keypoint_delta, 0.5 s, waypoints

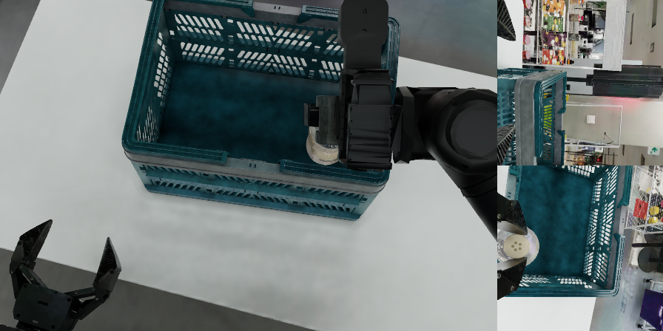R 120 744 339, 1 89 45, 100 -1 -2, 28. L -252 882 225, 29 -2 96, 95 -5 -29, 94. Camera 1153, 0 94 33, 100 0 0

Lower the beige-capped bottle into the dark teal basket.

R480533568534499501479500499 L500500500
